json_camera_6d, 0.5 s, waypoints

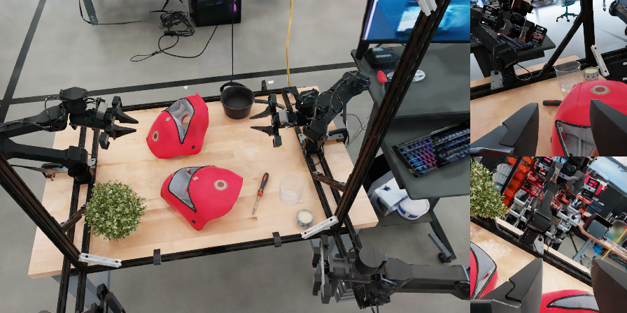R 62 -116 1235, -99 9 -10, -10 -99 10, 26. L -329 -100 1174, 99 15 5, -11 86 -50, 27. Camera 1172, 0 -62 -79
{"right": {"position": [0.062, -0.116, 1.235], "rotation": [0.085, -0.109, -0.990, -0.101, -0.990, 0.100], "gripper": 0.026}, "left": {"position": [-0.329, -0.100, 1.174], "rotation": [0.113, -0.489, -0.865, -0.106, 0.860, -0.500], "gripper": 0.027}}

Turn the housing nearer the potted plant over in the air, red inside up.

{"right": {"position": [0.052, -0.038, 1.208], "rotation": [0.152, 0.359, -0.921, -0.124, -0.917, -0.378], "gripper": 0.026}, "left": {"position": [-0.303, -0.068, 1.158], "rotation": [0.250, 0.002, -0.968, -0.474, 0.872, -0.121], "gripper": 0.026}}
